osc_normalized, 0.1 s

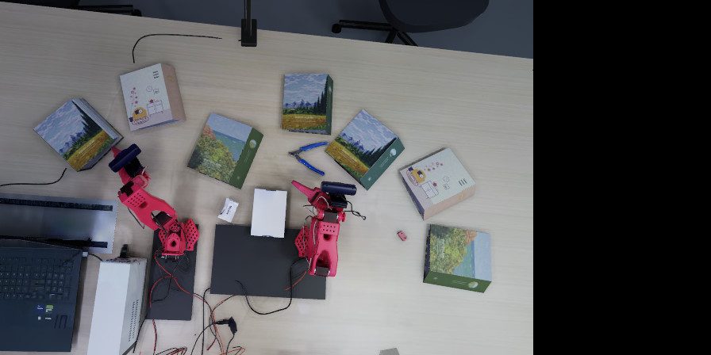R 126 -197 38, 48 -5 -88, -41 -89 -18, 115. L 203 397 13, 63 65 -43, 55 3 84, 11. Camera -3 -5 945, 17 -4 -98, 6 -100 5

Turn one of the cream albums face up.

[0.000, 0.000, 0.000, 0.000, 0.000, 0.000, -1.00, 0.003, 0.015, 0.085, 0.100, 0.191, -0.108, 0.83]
